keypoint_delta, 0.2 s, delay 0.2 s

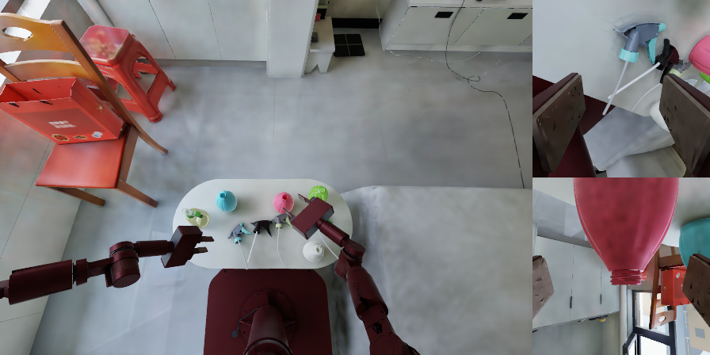R 105 839 197, -56 55 61, -74 0 -68, 74. L -225 843 44, 61 79 10, 51 -48 71, 43. Base. Head 0 70. Camera 977, 0 94 34, 100 0 0

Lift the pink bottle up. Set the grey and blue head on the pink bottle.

R500500500503500503496500497 L617505525431562477388528490 B500500501
